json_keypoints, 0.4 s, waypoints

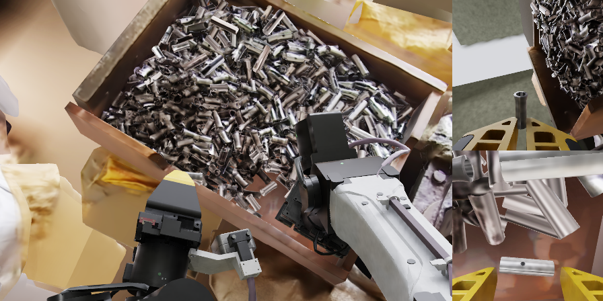R 305 -107 -3, 9 -2 -100, -27 -96 -1, 48. L 265 73 162, 97 13 -18, -20 16 -97, 5. Camera 108 -28 702, 36 10 -93, 27 -96 0
{"right": {"points": [293.7, -105.1, 116.1, 313.8, -74.3, -3.1, 295.2, -139.7, -3.7]}, "left": {"points": [147.8, 57.1, 184.0, 262.1, 74.8, 149.8, 267.3, 70.9, 173.9]}}

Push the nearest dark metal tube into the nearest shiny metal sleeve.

{"right": {"points": [296.4, -103.4, 103.0, 313.1, -73.2, -17.0, 294.8, -139.6, -16.4]}, "left": {"points": [147.8, 57.2, 184.1, 262.6, 74.4, 152.2, 266.7, 71.2, 171.6]}}
